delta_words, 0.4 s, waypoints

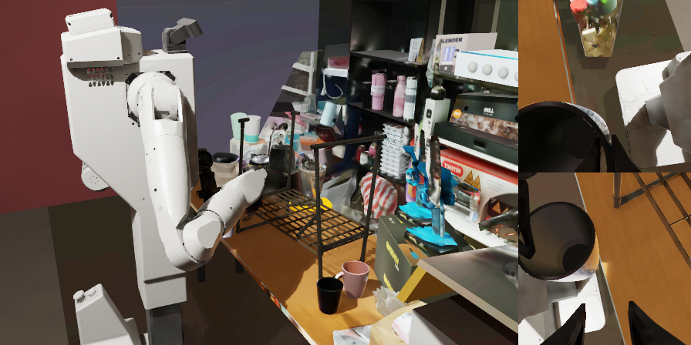R -57 749 1653, -20 80 56, 98 12 16, 34. L -168 784 1701, 20 81 -55, -97 9 -22, 9. Camera 946, 0 34 94, 100 0 0

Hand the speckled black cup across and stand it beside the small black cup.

R left 19 up 6 away 58 tipnear 1 ccw 8 tipright 2 open 1 L up 2 away 1 cw 1 tipright 1 close 9
